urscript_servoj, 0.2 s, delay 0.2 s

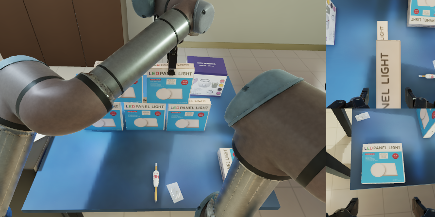R joints 33 -91 103 -87 -79 37, 374 -548 241, 2 30 -95, 100 -8 0, 87. L joints 47 -52 38 -74 -92 228, 623 -102 341, -4 0 -100, -100 1 4, 62. Camera -116 -31 837, 72 -5 -69, -3 -100 4
servoj([0.5752, -1.5925, 1.8009, -1.5265, -1.3775, 0.6395]) # right
rq_move(1) # right
servoj([0.8230, -0.9101, 0.6587, -1.2948, -1.6036, 3.9809]) # left
rq_move(73) # left

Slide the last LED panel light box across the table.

servoj([0.8152, -0.8587, 0.4242, -1.1114, -1.6038, 3.9728]) # left
rq_move(74) # left
